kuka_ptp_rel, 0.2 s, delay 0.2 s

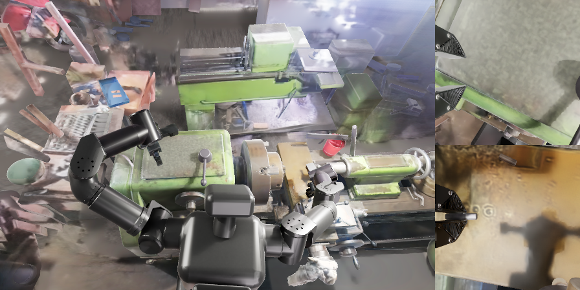R joints -63 -46 92 -39 -56 48 29, 436 -548 -262, 3 -8 -100, 29 -95 9, 9. L joints 21 129 30 -117 77 67 -41, 386 337 117, 0 0 -100, -84 -55 0, 39. Camera -200 23 1154, 56 2 -83, 7 -100 2

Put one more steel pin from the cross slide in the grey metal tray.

R: PTP_REL {A1 -2.36, A2 -6.23, A3 -0.87, A4 -12.27, A5 -1.70, A6 4.31, A7 -3.95}
R: GRIP(0.0)
L: GRIP(40.2)
